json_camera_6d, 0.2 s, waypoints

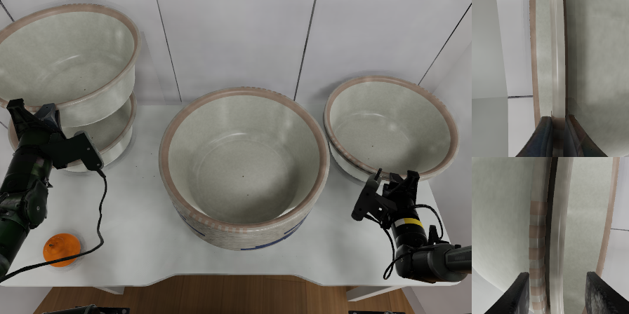R 376 60 721, 22 -56 79, 9 -80 -59, 30. L -361 -89 581, -19 -76 63, 3 63 77, 8. Camera 804, -1 -51 -86
{"right": {"position": [0.376, 0.060, 0.721], "rotation": [-0.971, -0.202, 0.128, 0.088, -0.800, -0.593], "gripper": 0.030}, "left": {"position": [-0.361, -0.089, 0.581], "rotation": [0.982, -0.166, 0.094, 0.033, 0.632, 0.774], "gripper": 0.008}}

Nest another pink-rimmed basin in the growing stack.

{"right": {"position": [0.376, 0.059, 0.722], "rotation": [-0.971, -0.199, 0.134, 0.082, -0.801, -0.593], "gripper": 0.020}, "left": {"position": [-0.337, -0.092, 0.561], "rotation": [0.992, -0.109, 0.060, 0.025, 0.647, 0.762], "gripper": 0.000}}
